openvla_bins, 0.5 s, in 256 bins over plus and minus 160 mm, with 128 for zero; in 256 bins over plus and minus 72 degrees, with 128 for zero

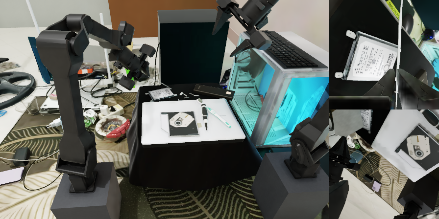R 174 -197 617, -52 56 64, 49 81 -31, 86. L -72 -139 869, 46 33 82, 53 -85 5, 2. Camera 518, -1 -80 -60

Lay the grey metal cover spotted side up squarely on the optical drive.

121 134 115 117 131 133 255 133 115 126 128 128 128 0
